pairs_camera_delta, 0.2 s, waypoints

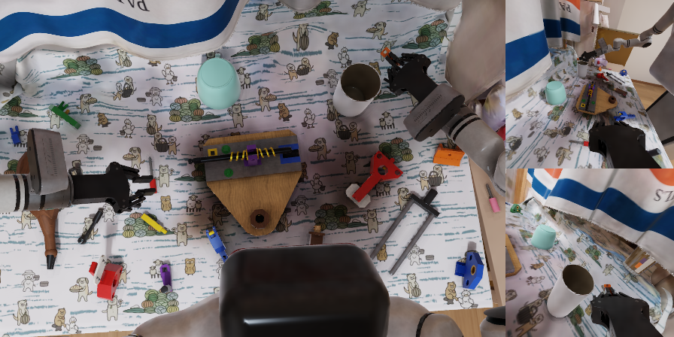R 277 -216 908, -43 -71 56, 60 -69 -41, 5. L -193 31 826, 78 -3 62, 29 90 -32, 20. Camera 964, 0 -20 -98

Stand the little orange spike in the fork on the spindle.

R: position x=-28 y=-7 z=-17 rotation rx=+5.0 ry=+8.5 rz=-12.4 grip=-5 | L: position x=+0 y=+0 z=+0 grip=-1
